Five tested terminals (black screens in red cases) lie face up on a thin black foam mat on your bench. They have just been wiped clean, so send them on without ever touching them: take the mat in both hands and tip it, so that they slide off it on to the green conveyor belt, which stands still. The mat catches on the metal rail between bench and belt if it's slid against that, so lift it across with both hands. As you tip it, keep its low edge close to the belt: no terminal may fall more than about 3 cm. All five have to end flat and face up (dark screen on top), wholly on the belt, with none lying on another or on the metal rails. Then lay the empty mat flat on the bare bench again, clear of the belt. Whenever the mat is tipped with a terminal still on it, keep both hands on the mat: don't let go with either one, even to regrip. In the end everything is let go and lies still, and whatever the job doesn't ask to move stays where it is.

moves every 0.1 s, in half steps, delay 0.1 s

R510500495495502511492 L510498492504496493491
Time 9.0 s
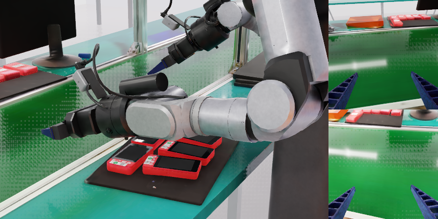C521 R495606612422555528535502594104e608573564 L444611518424528559562500579103e550571439

R521498490490502519491 L523496484510492488491
R534504489483504522486e577480517 L531496478515488484487
R535502487480504527491e584472529 L535496473519484479491
R540508476476500525487 L539496470520484477487
R544512476471502522490 L541496467519484479490
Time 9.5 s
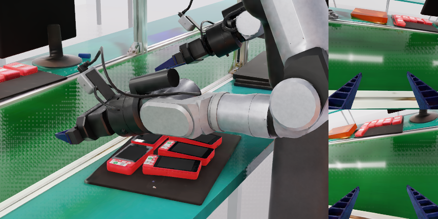C521 R500604609412541523535523591087e622569567 L451610513423531556553482583086e559569439

R545510475471502519486 L547498464517484478486
R547510471470500516490 L550498464518484476490
R549510465467500514487 L552498460520484477487e549466477
R550512464466500511491 L553498459519484479491e546462473
R550514456464500507486 L557502461517486478486
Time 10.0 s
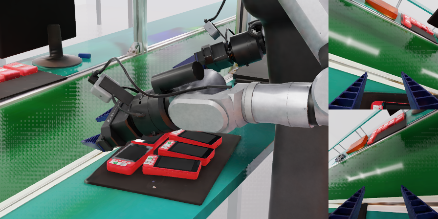C521 R511605602405529515529555578066e637557579 L464610504423538550534458584065e573562437

R550516454463500505490 L558502459518484476490
R547514450465500503486 L559502457517484478487
R546514449466500501491 L561504458519484479491
R528508468478498500495 L538502475510492488495e519466474
R525506469479500498491 L538504475510492485490e516464472
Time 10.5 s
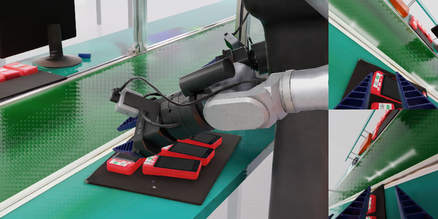C521 R523608591404528507527578556046e641542597 L478610493424545547512440579046e584551432

R535508458469504496491 L550502468517488482491
R527508465479502496495 L536506474510492488495
R526508467479502496490 L536508474510490485490
R533508453468504494491 L551506466516486479491
R541516441464506489492 L561510458517486478492
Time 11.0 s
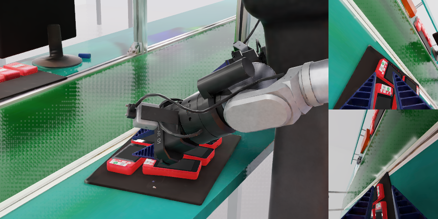C521 R530609582405532502531588536032e643538598 L488611486426550545496430571031e588541425

R539514444466508487500 L557512461519486479500
R536516445466510487500 L556516462518484476500
R533516445466512487500 L556518462516484475500
R531516446467512485500 L552516465518486476500
R526516453469512485500 L547516469517486478500
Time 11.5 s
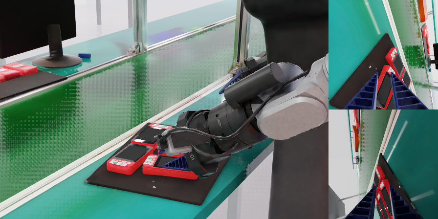C521 R539614568410543499543590505027e647536594 L502614477431557545471422555026e588527416

R515508474482508491500 L529512481509492487500
R511508479484508492500 L523512487508492488500
R513510477482510491500 L524512485512490486500
R511510479484510492500 L524512485512492486500
R507506486490506493500 L517508489507496490500
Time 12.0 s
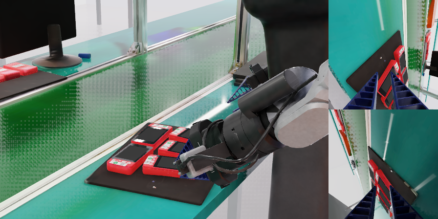C521 R544617561414551497551584484027e651537586 L509617472435561545456421543026e583521410

R505506489490506493500 L513508492505496492500
R504506491489508495500 L512508493507494493500
R507506490489506495500 L512508493505494492500
R507508490490506493500 L510508495505496492500
R506508487490506493500 L512508493507496493500
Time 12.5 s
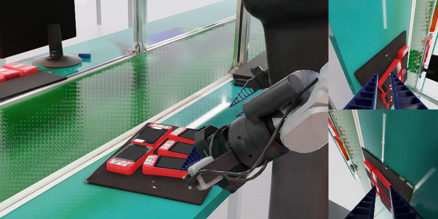C521 R545619558417556498555579473027e653537583 L512619470438563546448423536026e579519407

R502504489493504496500 L509506494506496494500
R502502494 L506504499
hold
hold
hold
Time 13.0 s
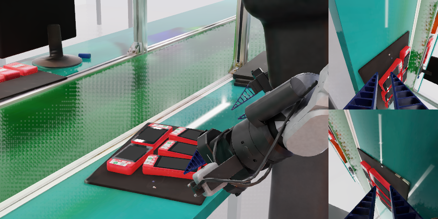C521 R546620556419558497556577468027e652538583 L513620469439564546444423532026e576519405

hold
R484514506501500503500 L479514498503502502500
R467528514503500507500 L462528496507504504500
R467532517504500508500 L463532498506504506500
R480530513504500508500 L477530499504504505500
R493528507 L492526502
R497526498503498502500 L498524503502502504500
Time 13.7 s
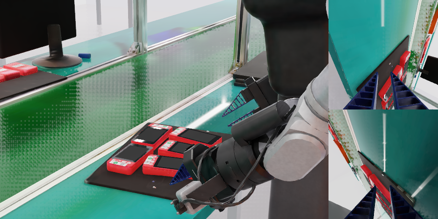C521 R540626559416554498551580470027e649545579 L506626468437559551448420530026e567527402

R499520494 L503520507
R499516494 L504516508
R495508490 L505506510
R494504484 L506502516
R495504478 L511502524
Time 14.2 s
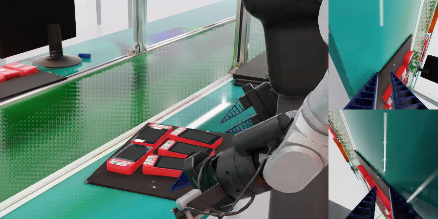C521 R539629557415552499550581471025e647548580 L507629470437558552450419529025e566531403

R494504472 L512500529
R507504478 L517500521
R519502479 L523500520
R536502478 L533500522
R546504477 L542502523
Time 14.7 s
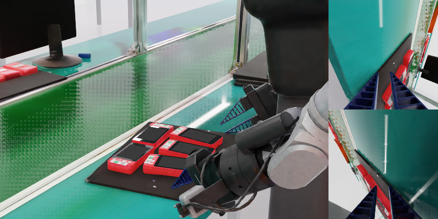C521 R540629556415552501549582471024e648548577 L508629473435557550451418529024e570532406

R554506476 L548502525
R560506475 L551504524
R564506475 L556504525
R566504476 L558504524
R567504475 L560502525
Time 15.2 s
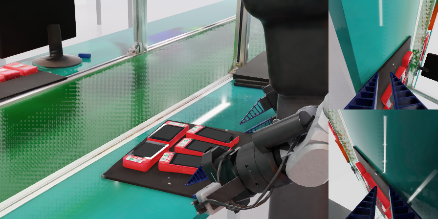C521 R553629556414552501549582472024e649542584 L515629475435557550451418529024e574532408

R567504475 L560504525
R567504475 L558504524
R564504475 L557504526
R559504476 L556504525
R553504477 L552502522
